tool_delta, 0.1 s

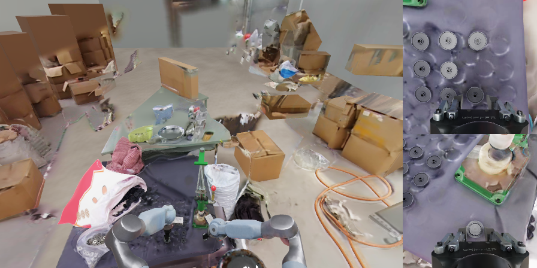R 33 1282 711, -19 92 33, 86 -1 51, 31. L -218 1279 692, -10 99 5, 1 5 -100, 44. Camera 1282, 0 55 84, 100 0 0

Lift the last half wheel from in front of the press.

R501500495500500500489 L499501495500500500499
